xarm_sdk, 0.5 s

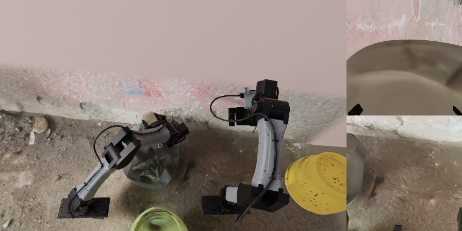R 270 -350 554, 43 1 -90, 0 -100 -1, 98. L 405 37 343, 80 59 -15, -59 81 2, 69. Camera -149 -49 1232, 54 -3 -84, -2 -100 3
right.set_servo_cartesian([269.7, -350.1, 554.2, -179.5, -25.8, -0.4])
right.set_gripper_position(850)
left.set_servo_cartesian([405.1, 37.3, 343.0, 172.2, 81.2, -151.5])
left.set_gripper_position(596)

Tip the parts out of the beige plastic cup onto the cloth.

right.set_servo_cartesian([269.8, -350.0, 554.3, -179.5, -25.8, -0.4])
left.set_servo_cartesian([405.0, 48.1, 347.0, 175.3, 78.5, -146.5])
left.set_gripper_position(508)
